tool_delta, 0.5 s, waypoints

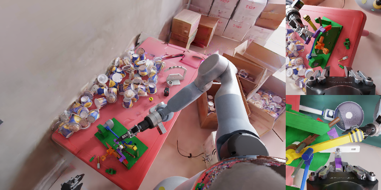R -121 747 289, -82 -7 -56, 21 -96 -19, 16. L -239 707 115, 16 77 62, -19 64 -75, 38. Camera 906, 0 80 60, 100 0 0

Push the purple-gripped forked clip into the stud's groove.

R508500498500500500484 L500500500500500500501
